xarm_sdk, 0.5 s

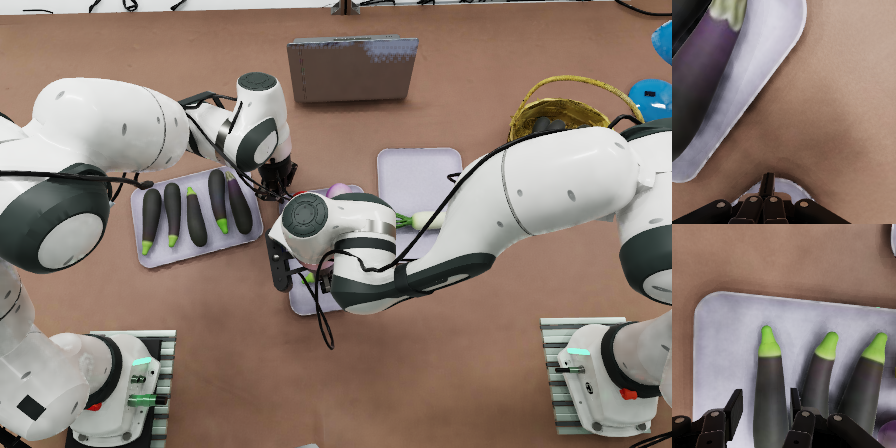R 195 71 76, 1 -4 -100, 97 22 0, 43. L 383 176 28, -24 2 -97, 78 -60 -20, 0. Camera -28 45 1025, 32 0 -95, -2 -100 0
right.set_servo_cartesian([195.4, 71.1, 75.6, 179.8, 2.4, 103.0])
right.set_gripper_position(418)
left.set_servo_cartesian([383.2, 176.4, 27.9, -168.2, 7.6, 53.9])
left.set_gripper_position(0)

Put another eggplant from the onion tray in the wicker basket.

right.set_servo_cartesian([194.8, 70.7, 20.7, 180.2, 1.1, 103.5])
right.set_gripper_position(424)
left.set_servo_cartesian([383.0, 176.3, 21.9, -168.1, 7.5, 53.9])
left.set_gripper_position(1)
